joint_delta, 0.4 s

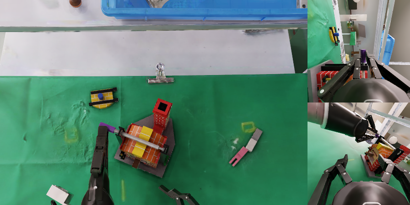R joints 21 -59 -51 56 3 -59 -106, 287 18 86, 59 80 -9, 74 -50 45, 83. L joints -15 82 47 -65 -54 62 42, 439 134 132, 100 0 0, 0 1 100, 14. Camera 249 10 891, 33 1 -94, 2 -100 0

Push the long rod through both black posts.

R500500500500500500500501 L501508504504502502504486
